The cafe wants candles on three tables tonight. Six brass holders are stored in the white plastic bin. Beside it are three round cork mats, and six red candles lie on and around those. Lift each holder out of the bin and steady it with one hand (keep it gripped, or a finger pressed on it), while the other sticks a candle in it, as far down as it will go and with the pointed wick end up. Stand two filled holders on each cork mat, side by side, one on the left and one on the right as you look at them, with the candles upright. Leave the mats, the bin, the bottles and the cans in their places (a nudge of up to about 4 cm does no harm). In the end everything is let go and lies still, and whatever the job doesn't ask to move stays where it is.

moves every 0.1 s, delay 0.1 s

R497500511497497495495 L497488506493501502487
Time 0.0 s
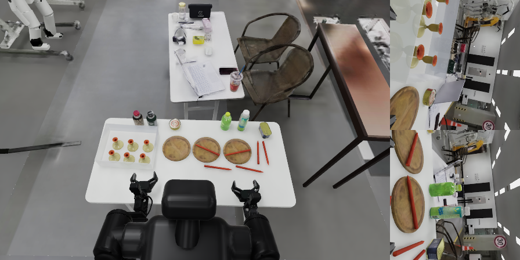C557 R572807376493505600599508506107e559767249 L436810388498506600598483503107e430769257

R494500521494493490495 L494476513486502504488
R495495524492489484487e545497507 L491463518481504506470e448488501
R495495520490486480490e558492506 L490465520476505507477e442490520
R493496517489483478485 L491469526475508508469
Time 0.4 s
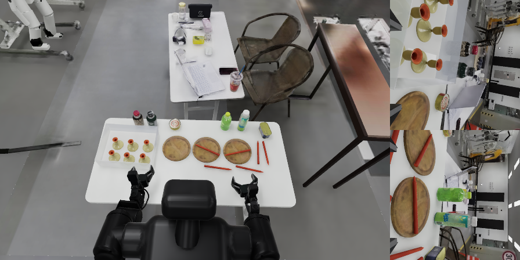C557 R571808383485518597598493517098e567767251 L433805392500532595599488504083e421767258

R493498517488485479490 L488473532475507508480
R494495519489485479485 L485482536481505508488
R493494520489485479489e538491530 L485490537487503506500e492499564
R494494521489485479484 L490495524494501503500
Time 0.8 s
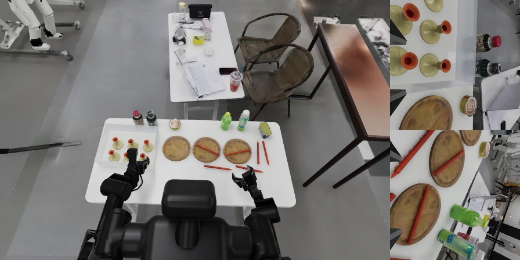C557 R569810389474543587586470541081e584764257 L430801401503562578600498498059e409767277

R493494521490484479489 L496495511
R494494522490485480485 L500498502
R494495521489485479490
R494493522489485479485
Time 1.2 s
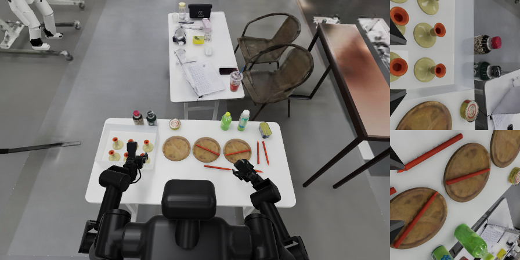C557 R567810395473565570564458564064e597759273 L428800406502564576600500497059e409766285

R495493523490485479489
R496494523490485479485
R496495522489485479489
R496495523489485479485
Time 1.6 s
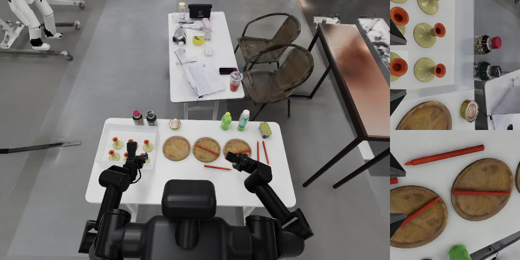C557 R565810402483585549531457585045e602752297 L428800406502565576600500497058e409766285

R497495523489485479490
R496494523490486479494
R495494522490485479500
R495495521489485479500
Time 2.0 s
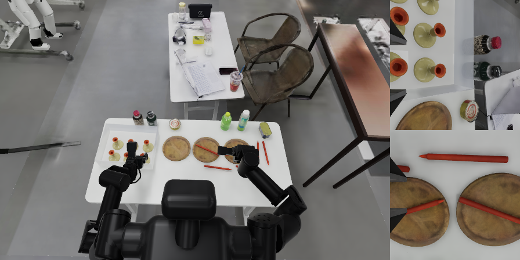C557 R564810409502595531500469595035e597745316 L428800406502565576600500497058e409766285

R497495521489486479500
R495494524492489484500
R494495526494492488500
R497496517497496493500
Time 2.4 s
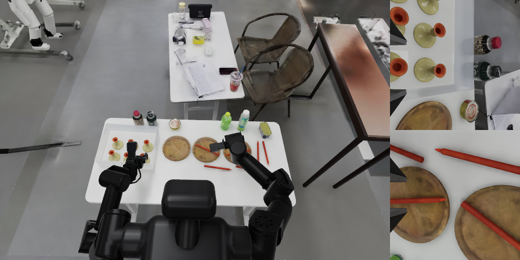C557 R563809416519596521480483597035e589740329 L428800406502565576600500497058e409766285

R498497507
hold
hold
hold
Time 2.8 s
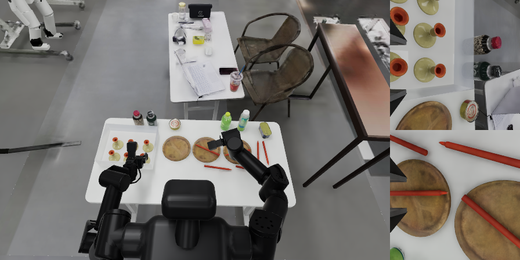C557 R562808419522596520477485596035e584738333 L428800406502565576600500497058e409766285

R505512502500500500495 L500508506500500500495
R509525504500500500495 L501517513500500500495
R510530502499501500493 L501518513500500500493
R508529500499501500495 L501513511500500499495
R506527501499500501494 L501513509500500499494
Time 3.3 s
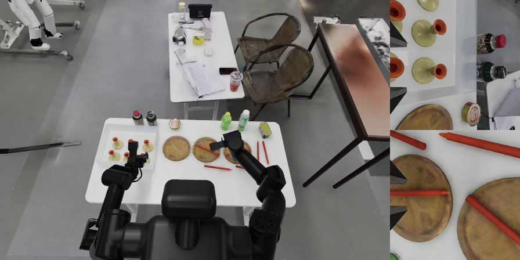C557 R566816421523595520477485596029e582739334 L428805410502565576600500497052e409766288

R506526500 L501515509
R505522501 L501517506
R504520501 L501516503
R502516501 L501514501
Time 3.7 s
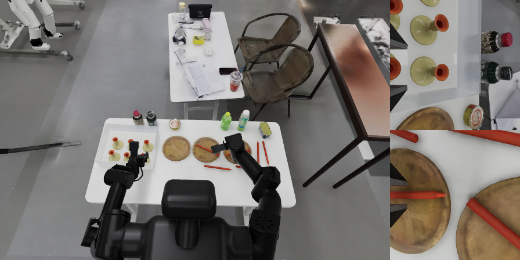C557 R569826422522596520477485596025e577741335 L428811413502565576600499497048e410766290

R501511502 L501512500
R500505502500501500476 L501506500500500500472
R499501501500501500476 L501502500500500500472
R499500500500500500486 L501500500500500500481
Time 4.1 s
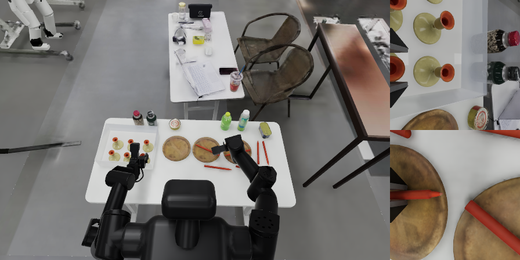C557 R570830422522596519478486596013e573741336 L428815413502565576600499497036e411767290

R499500500500500500490 L501500500500500500488
R499500500500500500490 L501500500501500500488
R499500500500500500490 L501500500501500500487
hold
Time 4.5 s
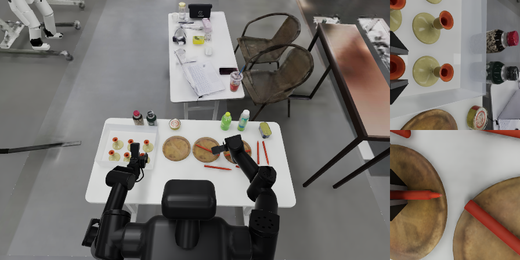C557 R570830422522596519478486596012e573741336 L428815413502564577600500497033e411767289

hold
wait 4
R498487500500500505490 L500479500
R497474499499501510490 L500459500
R492468497498501515490 L498437504502504500490
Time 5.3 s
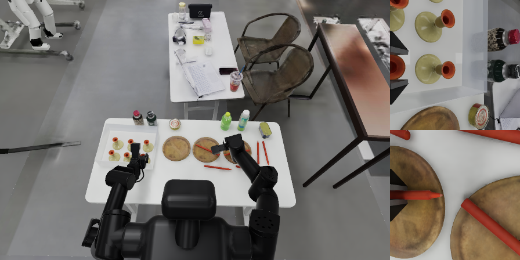C557 R568824422516597518479485597012e577740335 L429809411503566575600499497033e409766290

R483469494497501517490 L497429505502509500490
R472470492497501519490 L512436503502511501490
R467472490497501521490 L528448501502510501490
R463474488497501522490 L550472497502511500490
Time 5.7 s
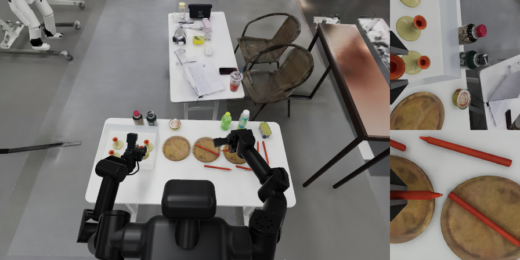C557 R557812419489598513485485598012e585739332 L435787411513566574599499483033e407763296

R462476488497501521490 L560487497502512500490
R461477487496501521490 L566503493500513500490
R461478487496502521490 L564508493501512500490
R462477487496502521490 L562518492501512500490e505500507
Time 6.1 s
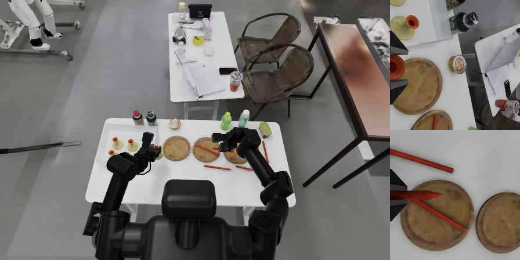C557 R540802415460591509491486599012e587742328 L459786408525564572594500467033e411764300

R460477486496501522490 L560526492500512500490e504499507
R460477487497501522490 L554534492499512501490
R460478487497502521490 L553536493500512500490
R460478487496502521490 L547535493500512500490
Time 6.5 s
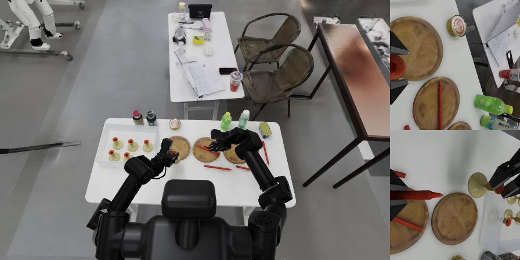C557 R523792409434575506497489599012e586746325 L482798405537564567588500452033e414765303

R460477487496501522490 L541533493499512500490
R461478488496501522490 L525528497500511501490
R461480488496502522490 L514526499500511501490
R464489488496502521490 L504522500500509501490
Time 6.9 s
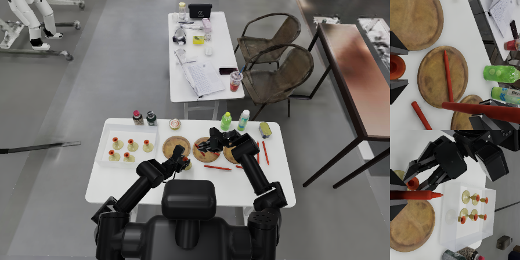C557 R509783405416554504501494600012e581751322 L494809403547564560579499439033e416764306

R469498489496501520490 L499518501500506501490
R475509492496501517490 L498512502
R479513494497502515490 L498509502
R485514495498502508490 L499504502
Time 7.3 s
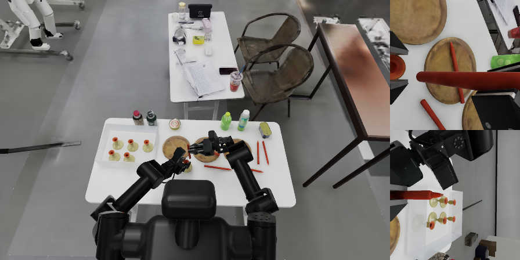C557 R495782402404528503503498600012e573757319 L495816403551564557575499434033e414763307

R489515496 L498503501
R494509498 L498502500
R497505498e503498502 L498502500
R500502500e505497502 L499502500
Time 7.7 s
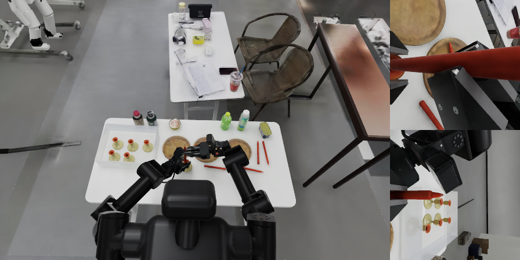C557 R492785400403525504504500600012e570759318 L495816403551564557575499434033e415763308

R502502500 L499502500
L498502499
L498502499
L499502499
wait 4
R503503501
R506507502
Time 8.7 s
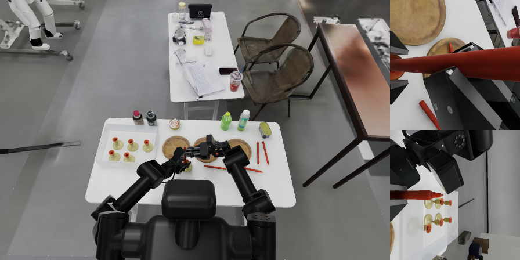C557 R492786401403526504504499600012e571758318 L495816403551564557575499434033e415763308

R505509502
R501507502
R499506501
R499507500e502495506
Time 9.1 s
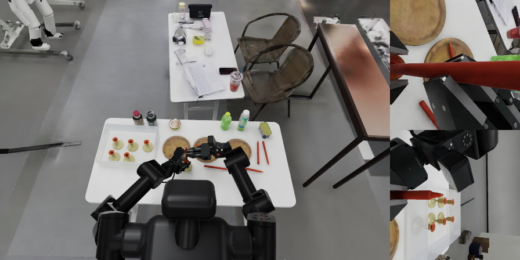C557 R494789401403526505505500600012e571758319 L495816403551564557575499434033e415763308

R499508500500503500490e506499500
R501510501500506499490
R500509498500508500490
R499510497500508500490
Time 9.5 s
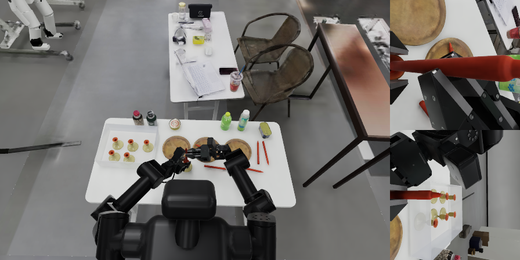C557 R494792402404525511511499599012e572758317 L495816403551564557575499434033e415763308

R501512498499508499490
R501515498498507498490
R502518498498504498490
R503520498498502498490
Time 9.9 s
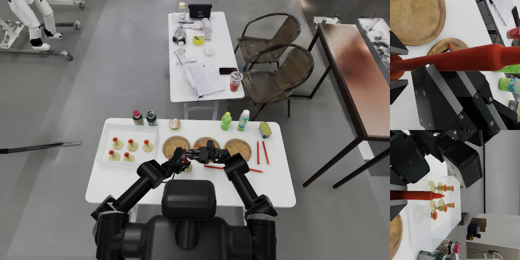C557 R493794402405524520520499598012e573761313 L495816403551564557575500434033e415763308

R501509499e503498503
R500503500e504497503
R501502500
hold
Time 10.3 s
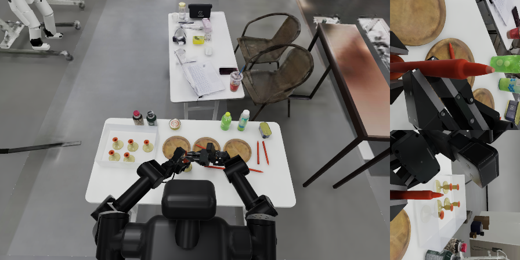C557 R493797401405525521521500598012e574761313 L495816403551564557575500434033e415763308

hold
hold
R500501500500500499537 L500501500500500500516
R500501500500500499537 L500501500500500500516
R500500500500500500530 L501498501500500499513
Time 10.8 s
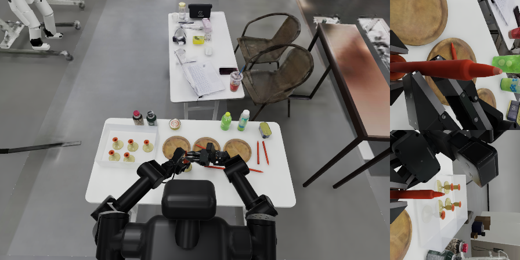C557 R494798401406526521521500598036e574761313 L494818402550566556575499434044e414763307

R499499500500499500511 L503492504
L503493503
L502495503
L501497502
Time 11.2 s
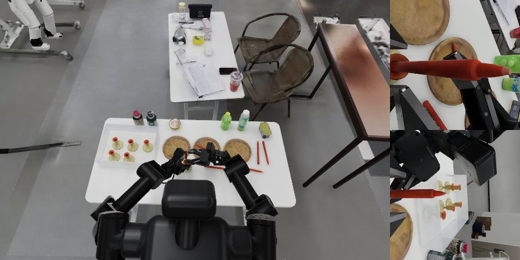C557 R494798401406526520521500598047e574761313 L494817403551565556575499434048e414763307

L500498501
R498511500500503499500 L490496489
R496522501500506498500 L481493478
R496529499498507497500 L473494471
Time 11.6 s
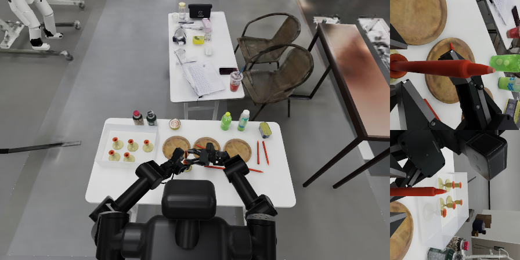C557 R493801402407527525525499597047e573761312 L491814400552564557575499434048e410762304

R496529498498506497500 L474492469
R497526499498506497500 L475489471
R497524499498507497500 L476488473
R497522499498505497500 L485494484
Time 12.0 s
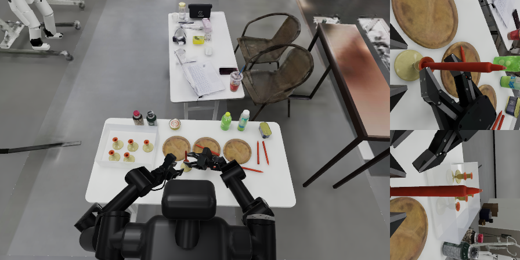C557 R492811403411532533535499594047e570763311 L482809389552564557575499434048e401760296

R497521498498504498500e498499502 L494500493
R499512499499502499474e501498503 L499502498
R501505499500500499474
R502500501501500499481
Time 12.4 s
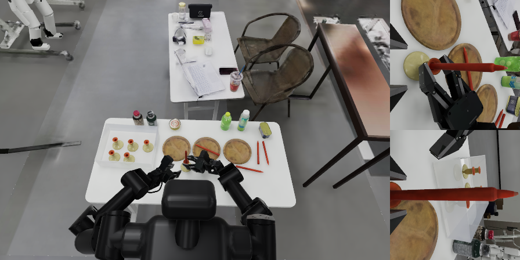C557 R491816402413534535537500593033e569763311 L481809387552564557575499434048e398759294

R501500501500500499488
R501501500500500500488
R501501500500500500488
hold
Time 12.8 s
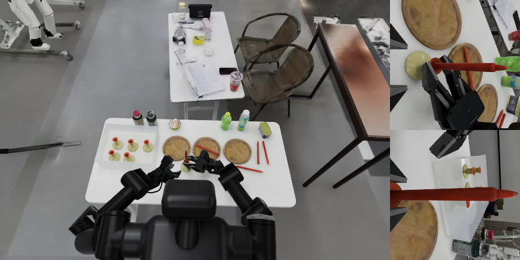C557 R491816402413534535537499593033e569763311 L481809387552564557575499434048e398759294

hold
hold
hold
R502489501500503500490 L486494503500497501500
R503477501500507500490 L473488506500494501500
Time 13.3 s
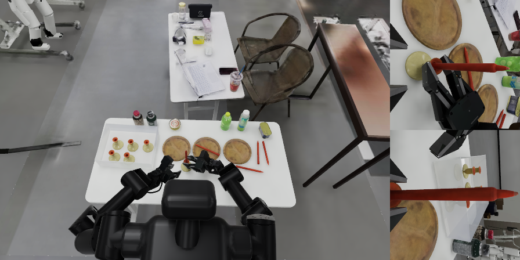C557 R491816403413534536538500592033e570763310 L480809387551565557575499434048e397758293

R518474505501512501490 L463482510501491500500
R533479508501515501490 L460482510501489500500
R549490513500516500490 L457484510500488500500
R555494515500516500490 L456485510500488500500
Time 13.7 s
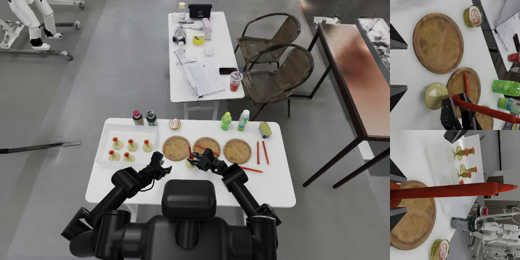C557 R503807407422534553556499583033e579764302 L463802392542565564584499447048e393756289

R558498517500517500490 L454488511501488500506
R558498517500518501490 L454490511501488500506
R558498516500517501490 L454493510500488500506
R559498516500517500490 L453494511500488500500
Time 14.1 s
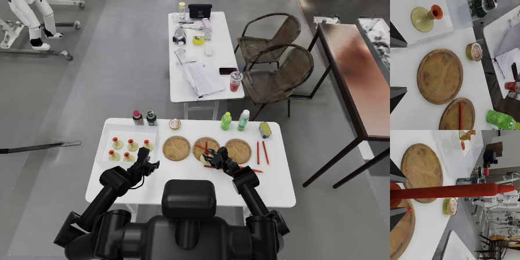C557 R523807413436534568573500569033e584764296 L447798396532564570592499460053e390754285

R559498517500517500490 L452497511500487501500
R558498517501517500490 L452499511500487501500
R559498518501517500490 L453502511499488500500
R559498517500518500490 L453504511500488499500
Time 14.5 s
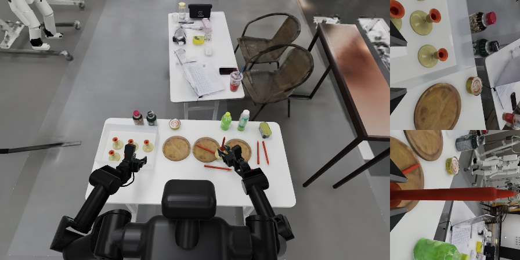C557 R550806421456534583589499547033e587763293 L426797401517565575598500478055e388753283

R560497517500518500490 L456505511500488500500
R559498517500517500490 L460508509500487500500
R554499516500517500490 L466507508500490499500
R547497516501517501490 L470505508500493499500
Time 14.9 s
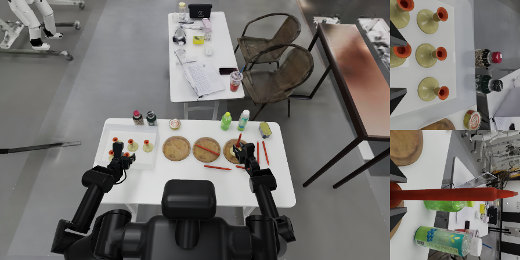C557 R574806428479535591597499523033e587763294 L409800405505565576600499494055e389753282

R532504511501517501490e484506505 L482501506500497500500
R523512508501517501490 L494499503
R509516504501513501490 L500498502
R504514502501509500490
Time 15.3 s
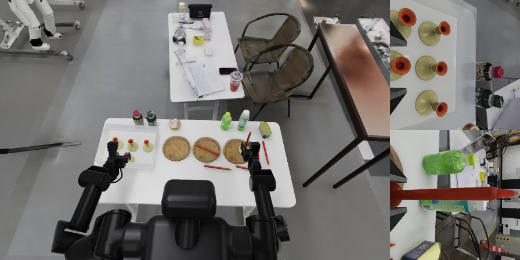C557 R584811431500535594600499501033e582765296 L405801406503565576600499497055e389753283

R500510502501505500490
R500507502
R500502501
hold
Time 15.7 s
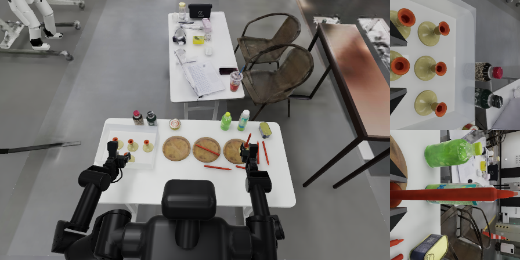C557 R584814431504534594600499496033e579766297 L405800406503565576600499497055e389753283

hold
hold
R499501500500500500517
R499501500500500500517
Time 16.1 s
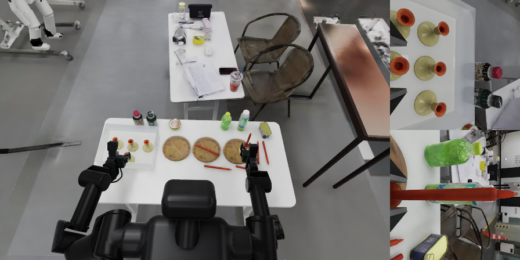C557 R584814431504534594600499496035e579766297 L405800406503565576600499497055e389753283

R499500500500500500514
hold
hold
hold
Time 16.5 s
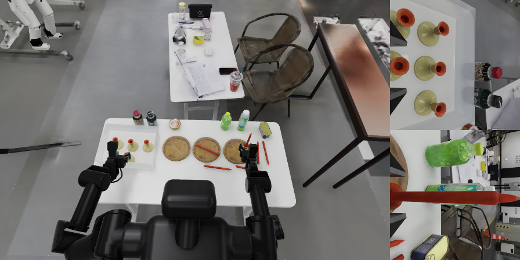C557 R584814431504534594600499496049e580766295 L405800406503565576600499497055e389753283

hold
R500497485
R500494471
R488496469494492496500
R475497475490485491500
R464493489490481488495
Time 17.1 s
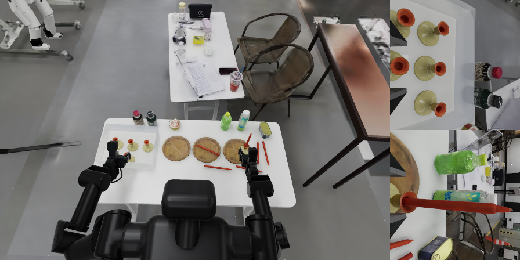C557 R579811421497540592600494506049e584765289 L405800406503565576600499497055e389753283

R458497498488479488495
R457494504488479488493
R459490507490479487500
R457491506489479487494
